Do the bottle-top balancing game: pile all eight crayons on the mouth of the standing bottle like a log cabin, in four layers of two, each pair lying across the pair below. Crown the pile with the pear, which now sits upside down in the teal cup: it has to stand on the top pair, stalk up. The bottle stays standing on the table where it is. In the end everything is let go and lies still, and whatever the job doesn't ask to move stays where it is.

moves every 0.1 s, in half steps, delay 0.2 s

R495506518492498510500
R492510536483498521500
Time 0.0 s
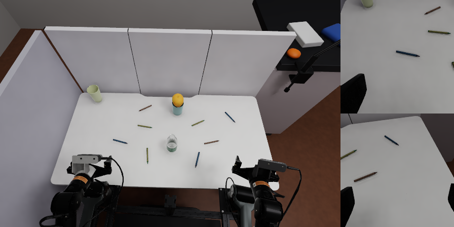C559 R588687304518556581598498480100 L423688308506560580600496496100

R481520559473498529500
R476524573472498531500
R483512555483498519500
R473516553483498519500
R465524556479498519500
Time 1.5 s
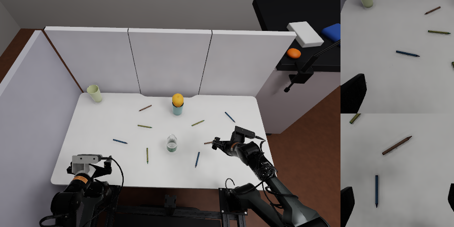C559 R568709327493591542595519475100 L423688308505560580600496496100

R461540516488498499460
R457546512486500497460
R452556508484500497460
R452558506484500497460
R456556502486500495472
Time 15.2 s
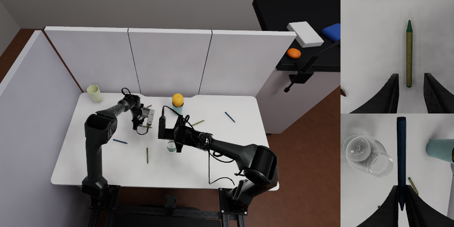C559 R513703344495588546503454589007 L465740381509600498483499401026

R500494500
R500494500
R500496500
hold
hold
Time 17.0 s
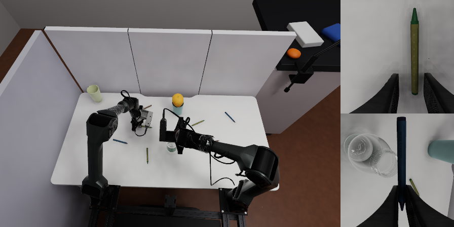C559 R514706343494588547502453588007 L462748383510600498480500402026

R500506500 L490512491
L490510491
L490508491
L490508491
L490508491
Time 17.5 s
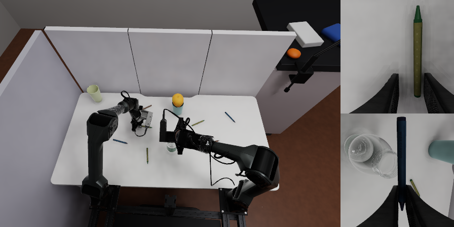C559 R513706343494588547502453588007 L462749383510600499481501402026

L490506492
L494504494
L498502498
R500502500500500498514 L498500498500500500474
R500502500500500498509 L498500498500500500474
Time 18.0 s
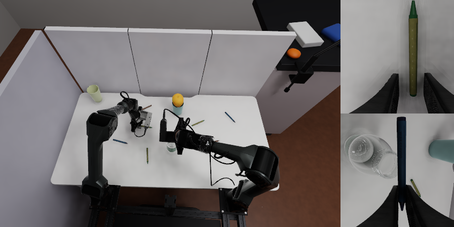C559 R513706343494588547503453588007 L461750383510600498481500402026

R500502500500500498505 L498500498500500500488
L498500496500500500494
L498500496500500500494
L500500496500500502494
hold
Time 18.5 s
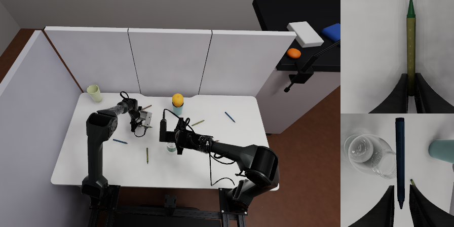C559 R513707343494588547503453588015 L461750383510600499482500402007

R502488494 L500488496
R503476488500498500500 L500476496498502500494
R513458483498508504500 L506452492500500502494
R523440481496516508500 L512428491506500504494
R538446492493528512500 L524410491510498504494
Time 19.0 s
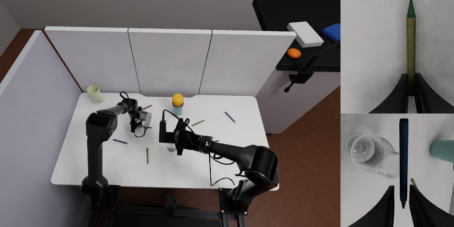C559 R514705342494588547502453588015 L461749381509599496481498402007

R548462502491538516500 L533406484512498505494
R540478504493532514500 L529428487510500504494
R543488512495536514500 L529430485510500504494
R547492516495540514500 L531424480510500506494
R539496512494534510500 L525436487510500504494
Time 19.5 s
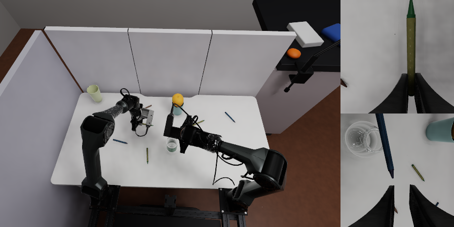C559 R521698342498589545522456587015 L464734378507600502483503402007

R545504510493536512500 L529432483510500504494
R549512510493540514500 L533428480512500503494
R555522511493548516500 L539420474514502503494
R553528511493550518500 L541414474516502503494
R547532512495550518500 L539416474516500503494
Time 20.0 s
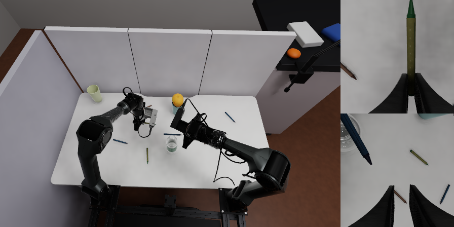C559 R531700346504591542547461579015 L470722373504600507482508402007

R543532512495550520500 L537418474514500503494
R541536510495552520500 L537420476516498501494
R538540508495552520500 L539418480516498499494
R536544506495550518511 L541418484520500497494
R534546506495550518511 L541418484524500495494
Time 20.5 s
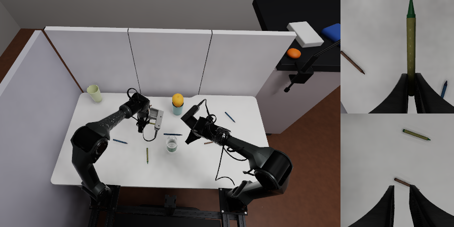C559 R541707348509592537575469559015 L477709366501599513482513403007

R532548506495550518506 L541422482524500493494
R532548504495552518500 L541424482524500491494
R530548505495552518500 L539430480524500491494
R530548503495552516500 L539434480523500489494
R528546503497552516500 L539438478521500489494
